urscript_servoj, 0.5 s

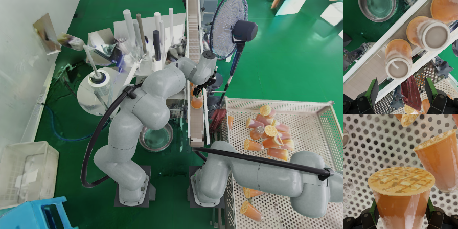R joints -110 51 18 -102 -19 140 -127, -10 -810 -92, 7 17 -98, 72 -69 -7, 74. L joints -33 28 -7 -97 4 126 -89, 529 -202 155, 3 0 -100, 74 -67 2, 83. Camera -162 -27 1178, 45 1 -89, 1 -100 -1
servoj([-1.9135, 0.8875, 0.3217, -1.7786, -0.3231, 2.4377, -2.2134]) # right
rq_move(39) # right
servoj([-0.5709, 0.4898, -0.1156, -1.6988, 0.0745, 2.2075, -1.5467]) # left
rq_move(15) # left

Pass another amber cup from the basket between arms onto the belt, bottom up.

servoj([-1.8425, 0.7176, 0.3151, -1.9216, -0.1660, 2.3333, -1.7780]) # right
rq_move(141) # right
servoj([-0.5585, 0.4538, -0.1824, -1.7537, -0.0875, 2.2595, -1.5746]) # left
rq_move(13) # left
